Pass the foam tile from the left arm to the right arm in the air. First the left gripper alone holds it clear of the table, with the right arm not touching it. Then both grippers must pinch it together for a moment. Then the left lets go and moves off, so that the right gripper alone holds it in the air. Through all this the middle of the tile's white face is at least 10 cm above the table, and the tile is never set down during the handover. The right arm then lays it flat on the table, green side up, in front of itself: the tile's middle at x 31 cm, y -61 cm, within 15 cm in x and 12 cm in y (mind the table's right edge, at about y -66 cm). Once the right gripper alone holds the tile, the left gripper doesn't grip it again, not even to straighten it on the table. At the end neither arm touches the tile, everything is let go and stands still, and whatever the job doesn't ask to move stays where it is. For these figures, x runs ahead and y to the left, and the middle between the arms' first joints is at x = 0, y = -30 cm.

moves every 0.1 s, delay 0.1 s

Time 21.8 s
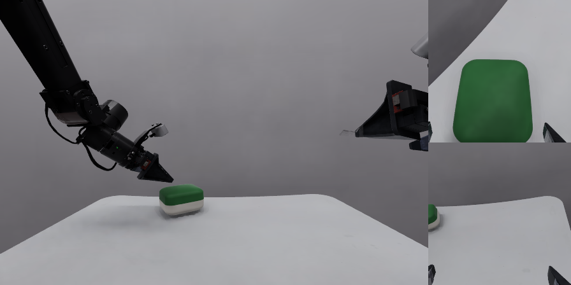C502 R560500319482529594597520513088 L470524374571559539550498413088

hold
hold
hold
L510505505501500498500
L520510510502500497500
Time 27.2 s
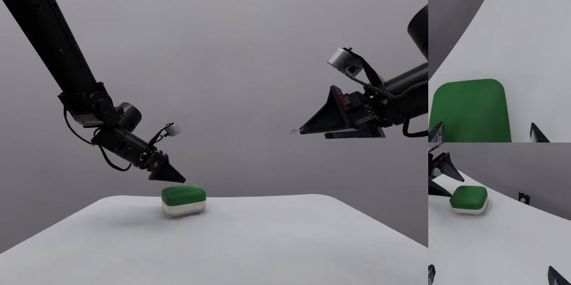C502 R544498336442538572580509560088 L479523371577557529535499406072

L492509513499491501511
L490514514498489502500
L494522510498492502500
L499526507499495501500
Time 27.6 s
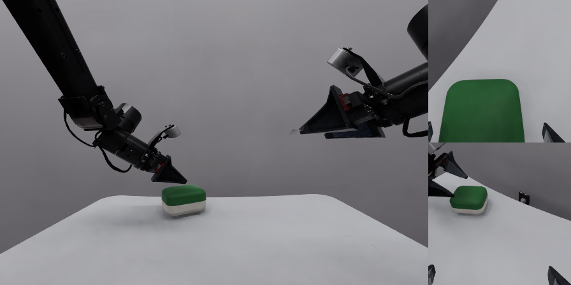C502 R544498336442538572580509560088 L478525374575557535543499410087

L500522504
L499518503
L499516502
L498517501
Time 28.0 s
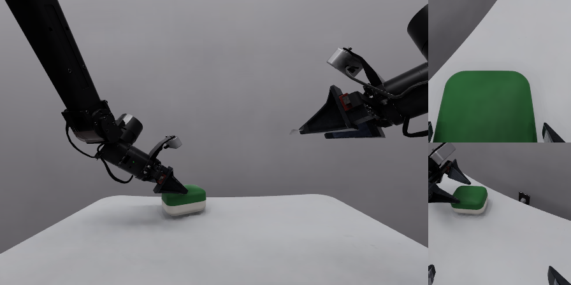C502 R544498336442538572580509560088 L478531376574557536545498410087

L498512501
L498512500
L497513499
L497515499
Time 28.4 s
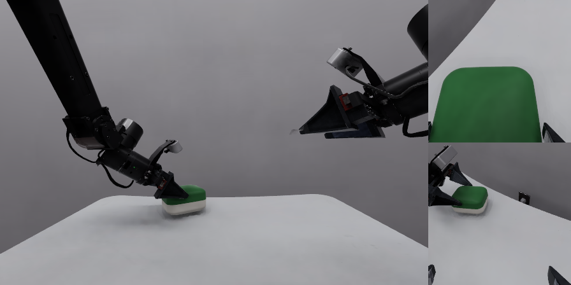C502 R544498336442538572580509560088 L478534376574556537545499411087

L497513499
L497512500
L498512500
L498511500
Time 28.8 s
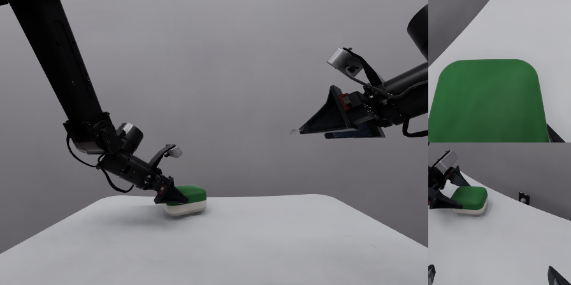C502 R544498336442538572580509560088 L478536376574557536545499411087

L497508500
L497506500499499501482
L497506500499499501482
L498506500499499501488
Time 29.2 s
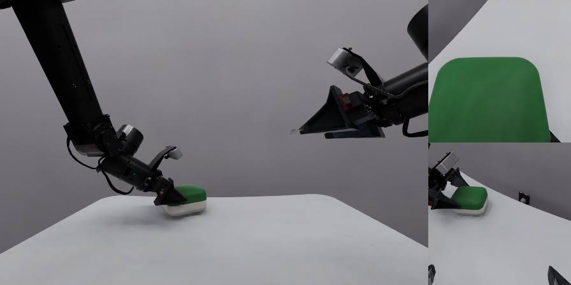C502 R544498336442538572580509560088 L479537376574556536545499411079

L498506500499499501492
L498506500499499501492
L498505500499499501492
L498504499
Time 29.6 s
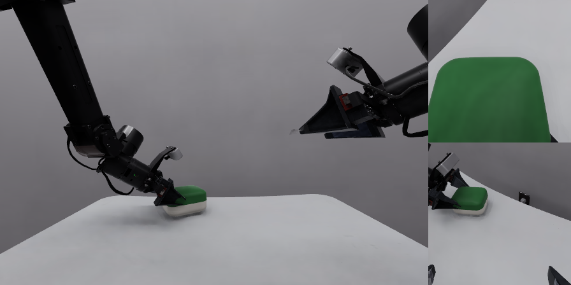C502 R544498336442538572580509560088 L479538376574556536545499410078

L498503499
L498503500
L499503499
L499503499
L498503500
L498502500
L499502499
L499502499
L499502499
L499502499
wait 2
R493499505500493498500 L500491498500501501490
R485498510499485496500 L502480496500503501490
R480498510499480495500 L505469490500507500490
R479500508499479494500 L511459487502512498490
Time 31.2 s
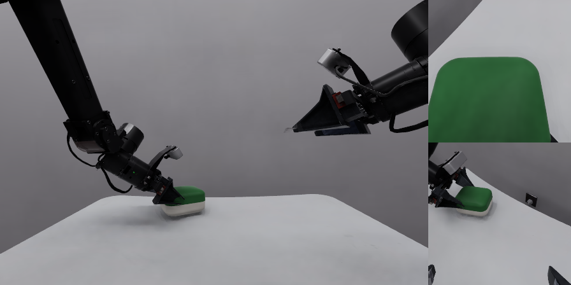C502 R540497339435540565573507568088 L477537374572561535545497411077

R478502506499480494500 L516451485504515496490
R479502504499481494500 L520449483505517495490
R486502501498487496500 L518459487505513494490
R486502500498486497500 L518461485505513494490
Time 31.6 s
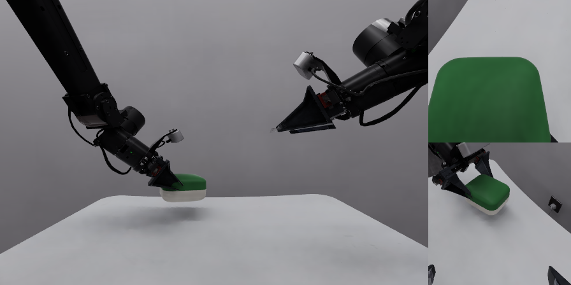C502 R533496343425545549555502583088 L479526368573563525535497406077

R483501501498484496500 L519459482504513494490
R486501499498487497500 L518462486504512494490
R486502498498486497500 L520460485505512493490
R484502499498484496500 L520459480504513494490
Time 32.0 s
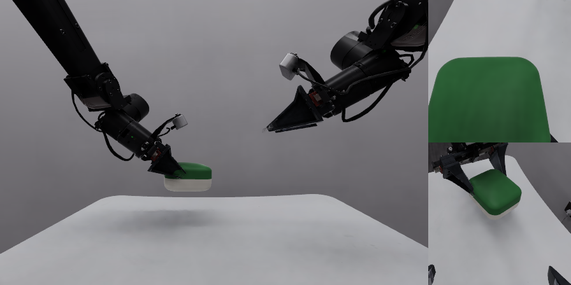C502 R528496345420549535541501591088 L483519362575564517525496403077

R487501497498487497500 L518462484505512493490
R488502495498487497500 L519464484504512492490
R488502496498487497500 L518466484504511493490
R488501495498487498500 L517464484504511493490
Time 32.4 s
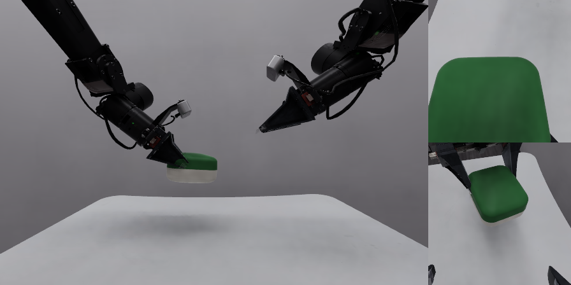C502 R523496347418553522525499597088 L486513356576564510516496401077

R492501494497491499500 L516469489504510492490
R494501494497493499500 L514473491504509492490
R494500495498493499500 L513474491504509493490
R494500495498493499500 L514472491504509492490
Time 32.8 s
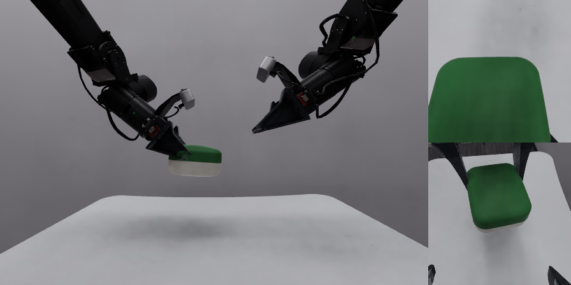C502 R520496347418556512515499599088 L489509351576565504508496400077

R494500495498494500500 L513472493504508492490
R495501494497495500500 L513474494504507492490
R495500494497495500500 L513475494504507492490
R496499495498495500500 L513475495504507492490
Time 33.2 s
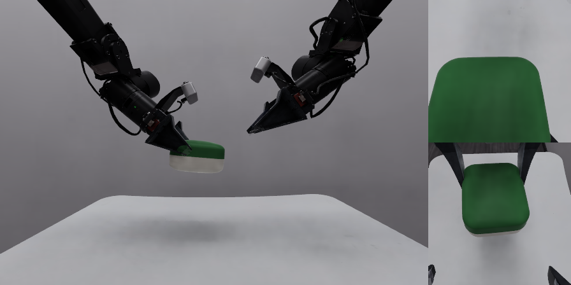C502 R518496347418557508509499600088 L490506349576565500504496400077

R496499495498495500500 L512474495504507492490
R497500495497496500500 L511476496503506491490
R498500494497498501500 L510478498503505491490
R499500494 L510479500503504491490
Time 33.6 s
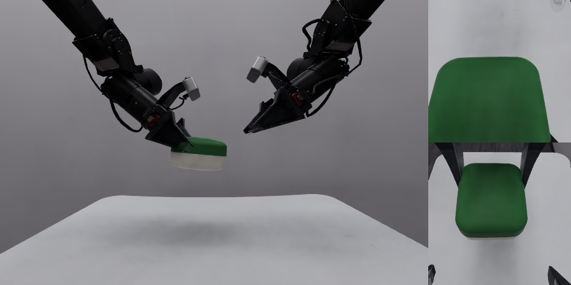C502 R517496347419559503504500600088 L491505347576565498500496400077

R499499495 L509479500504503492490
R499499496 L509479500504503492490
R499499496 L509480501504503492490
R500499496 L508485501502503493490
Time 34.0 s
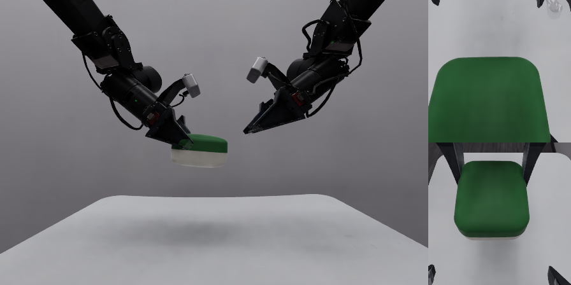C502 R517496347419558503503500600088 L491503347577564498499498400077

R500500497 L505490500501502496490
L502494500
L501498500
hold
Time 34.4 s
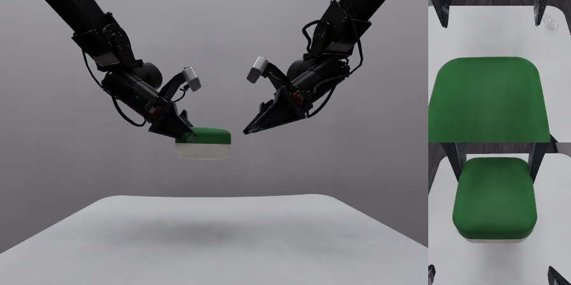C502 R516497346418558501503502600088 L493500347580560497497499400077

hold
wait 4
R491507501500500501500
R482515501500499503500
R474514502500499503500
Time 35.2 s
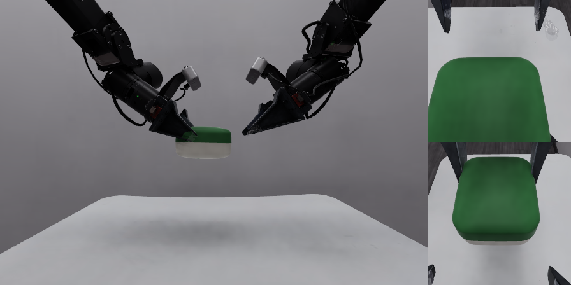C502 R515498345418557501502501600088 L493500347580559497497499400077

R475509503
R480503504
R485503504
R487503504
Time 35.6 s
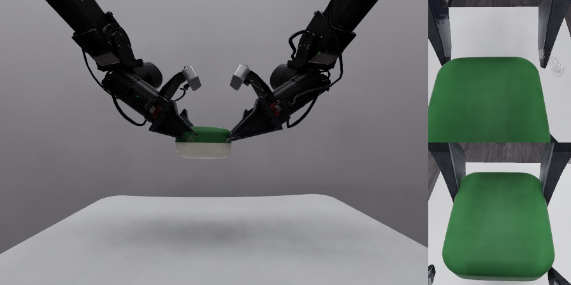C502 R506500345416554500501502600088 L493500347580559497497499400077

R487503503
R490502502
R491502501
R491502501
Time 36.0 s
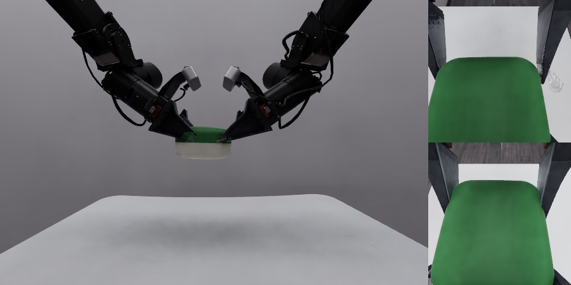C502 R503500346416555500502502600088 L493500347580560497497499400077

R490502502
R493502502
R493502501
R492502501
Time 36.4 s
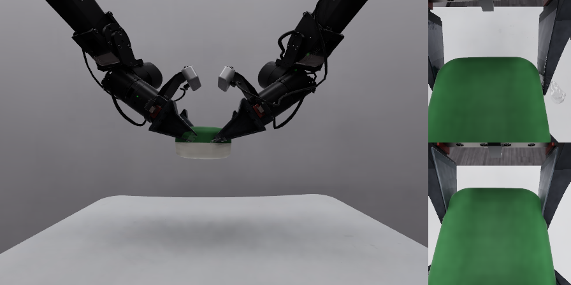C502 R500500346416555500502502600088 L493500347580559497497499400077

R493502502501500500481
R496502501500500500481
R497501500500500500488
R497501500500500500492
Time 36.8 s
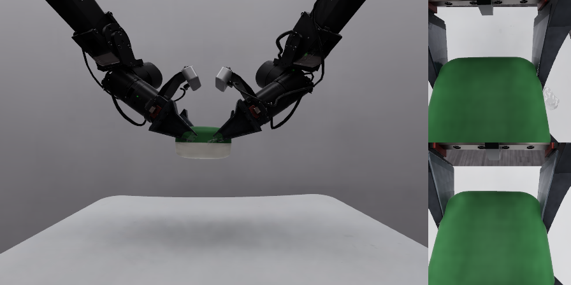C502 R499501346417555501502501600077 L493500347580559497497499400077

R497501500500500500492
R497502500500500500492
R497501500
R497501500
R498501499
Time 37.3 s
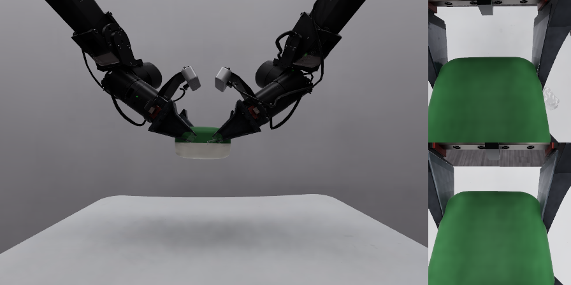C502 R499501347417555501502501600077 L493500347580560497497500400077

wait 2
L501499499
hold
L502499499
L502499499
L501499499
L501498500
L502498500
L502498500
L501498500501500499514
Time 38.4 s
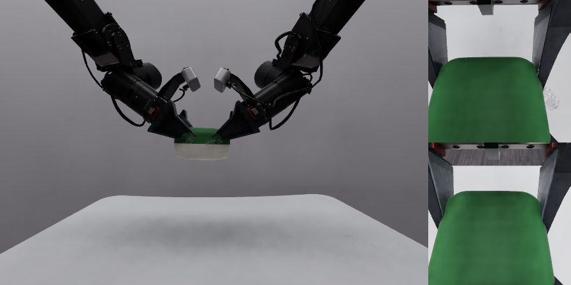C502 R499501346417556501502501600077 L493500347580560497497499400077

L501498500501500499511
L501499500500500499507
R502500501 L496503501
R504500502 L493506502499498503500
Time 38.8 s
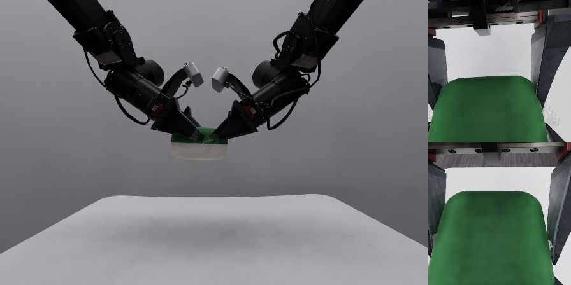C502 R498501346416555500502502600077 L495498346582557496494501400087

R504500503 L494506501499498503500
R503500502 L489500501499499503500
R502500501 L484493501
L479486500
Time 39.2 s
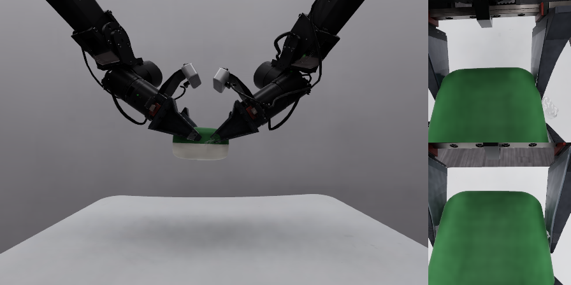C502 R498501346416555501502502600077 L493498347581558496496499400087

L476481500
L471481499
L468481497
L476486495
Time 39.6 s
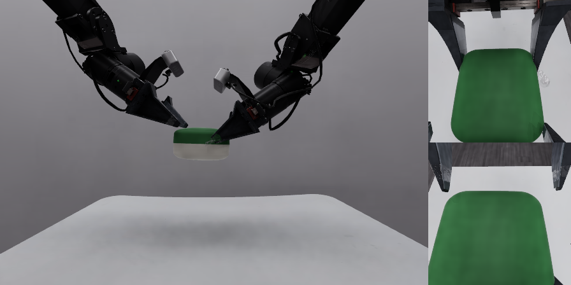C502 R499501346417555501502502600077 L483492348580560499498501400087

R513499499500503499490 L476488494
R525500496500507499490 L471488494
R529500496500508499490 L470487495
R531500498501509499490 L484491495
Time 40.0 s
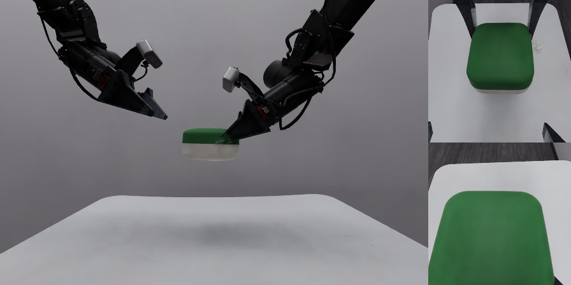C502 R504501344417556504507503600077 L471487349580560499498501400087

R534502496501510499490 L497496494
R538503496501511499490 L502499495
R525502499501508499490 L502499497
R525503498501508498490 L502499497
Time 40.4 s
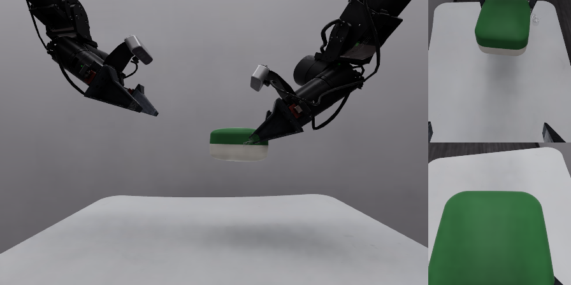C502 R517501342418556514518502598077 L468486348580560498497501400087

R531505496500510498490 L502499497
R539506496500513498490 L502499497
R527505498500509499490 L501500498
R525506498500509499490
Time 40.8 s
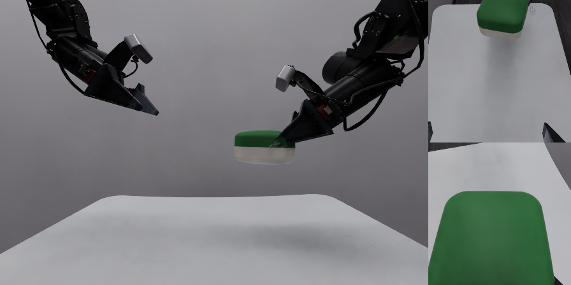C502 R527503340421557522529502596077 L469485348581559497497500400087

R531509496500511498490
R537510495500514498490
R527508498500510498490
R525510499500510498490
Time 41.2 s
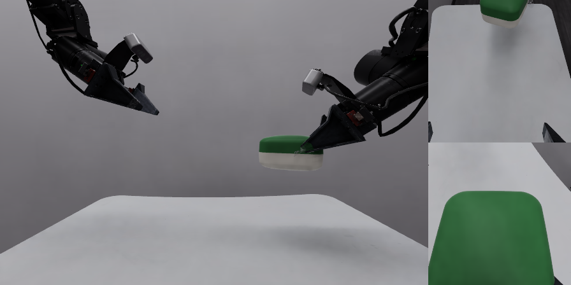C502 R538505338425557533541502591077 L469485347581559497496500400087

R530515497500513498490
R535518496500515498490
R534520497500516498490
R532523498500517498490
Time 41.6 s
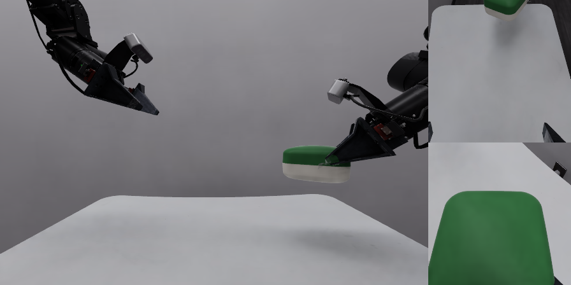C502 R549510336431559543554502584077 L469485347581559497496500400087

R527521499500515498490
R524524500500514498490
R522529500501513498490
R519528500500512498490
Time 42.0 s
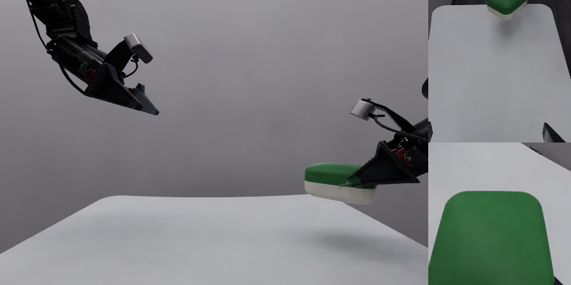C502 R559518334441559555568501573077 L469485347581559497496500400087

R514523502501507498490
R510520503501504499490
R508520501
R506516501
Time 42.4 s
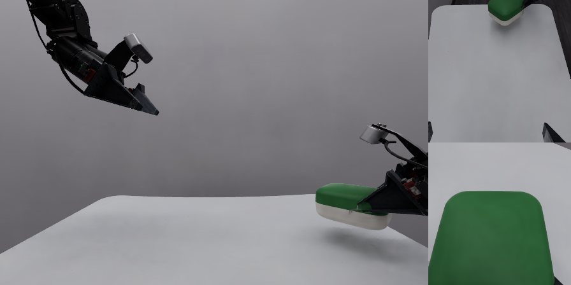C502 R564529334447561560576502565077 L469485347581559497496500400087

R503509501
R501507501
R500508500
R500509499
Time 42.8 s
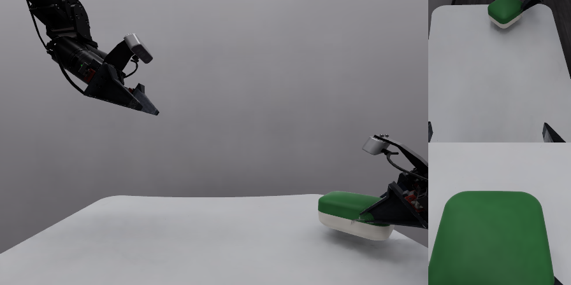C502 R565533334448561560576501565077 L469485347581559497496500400087

R501508500
R501508500
R501508500
R500505500
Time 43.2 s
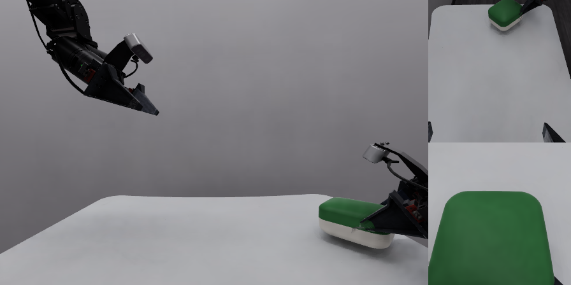C502 R566536334448561560576501565077 L469485347581559497496500400087

R500503499
hold
R499501499
hold
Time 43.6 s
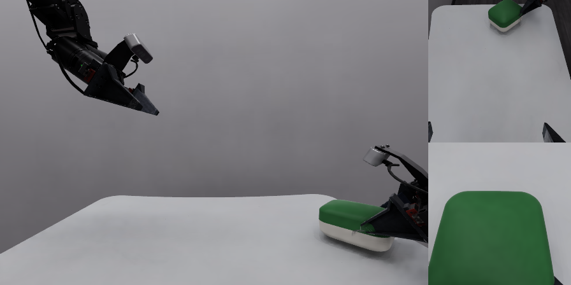C502 R566537334448560560576501565077 L469485347581559497496500400087

hold
hold
hold
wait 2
R500500499500500500514
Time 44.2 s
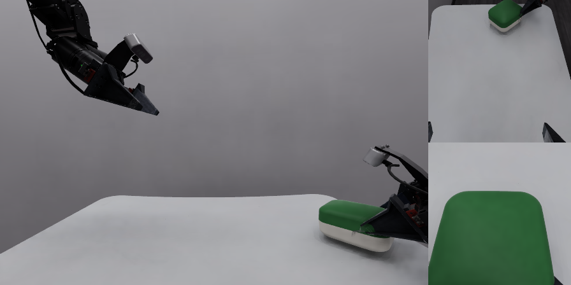C502 R566537334448560561576500565077 L469485347581559497496500400087

R500500499500500500511
R500500500500500500508
hold
hold
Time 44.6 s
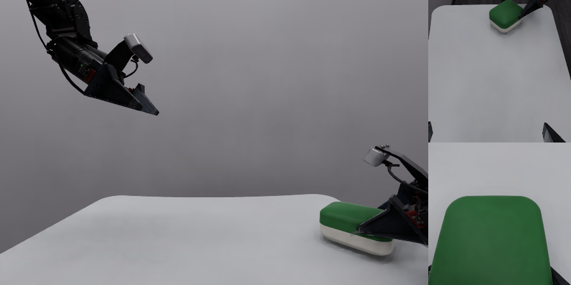C502 R565537334448560560576501565087 L469485347581559497496500400087

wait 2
R501500500
R501498500
R501497500
R501497500
R501497499
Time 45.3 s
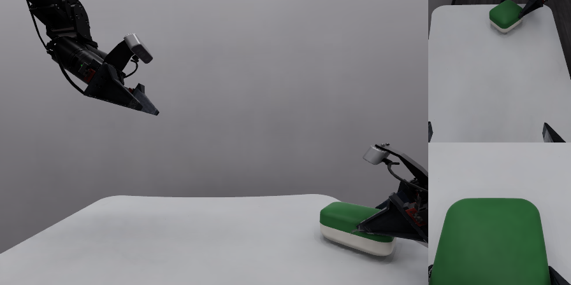C502 R565536334448560561576501565087 L469485347581559497496500400087

R501496499
R500495499
R500494500
R500493500
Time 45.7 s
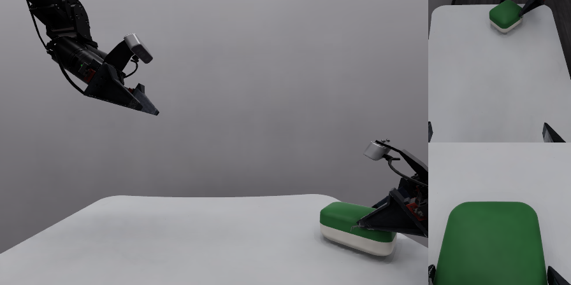C502 R565534334448560561576500565087 L469485347581559497496500400087

R500492499
R500489498
R501485498
R503478496
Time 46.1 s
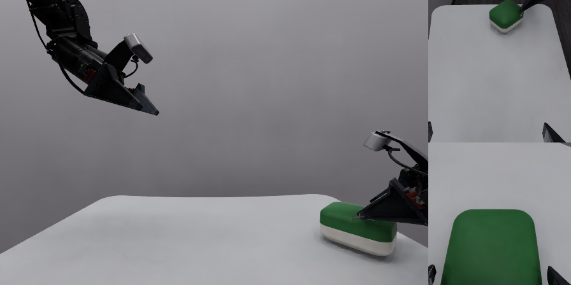C502 R565531334448560561576500565087 L469485347581559497496500400087

R505473493
R507472488
R508475484
R504487488
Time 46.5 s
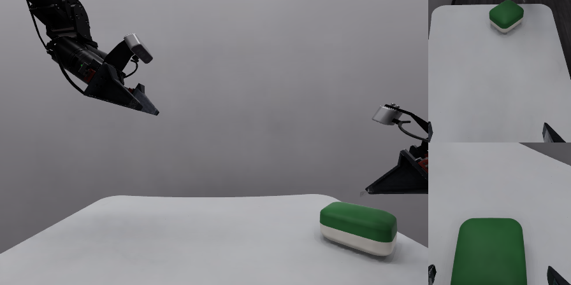C502 R569519332449560562577499564087 L469485347581559497496500400087

R500496493
R499500497
hold
R499498501
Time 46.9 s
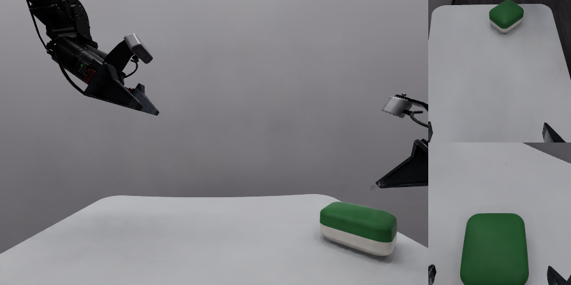C502 R569517330448561560576501564087 L469485347581559497496500400087

R499498500
hold
hold
hold
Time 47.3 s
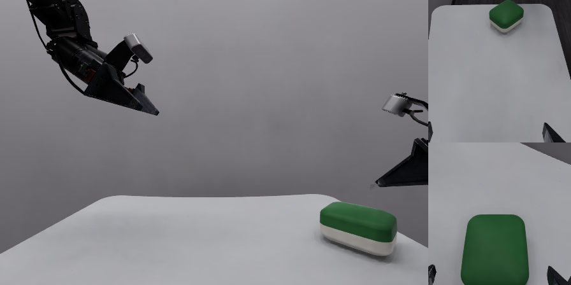C502 R569517330448560560576501565087 L469485347581559497496500400087

hold
hold
hold
hold
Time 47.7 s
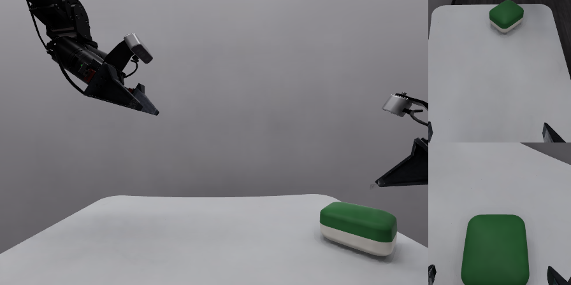C502 R569517330448560560576501565087 L469485347581559497496500400087

hold
hold
hold
hold
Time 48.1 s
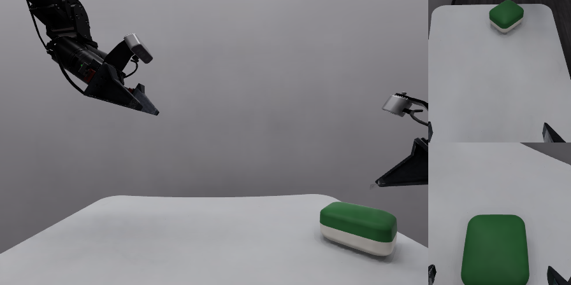C502 R569517330448560560576501565087 L469485347581559497496500400087

hold
hold
hold
hold
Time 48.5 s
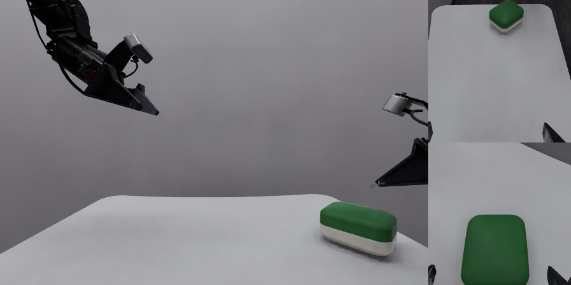C502 R569517330448560560576501565087 L469485347581559497496500400087

done
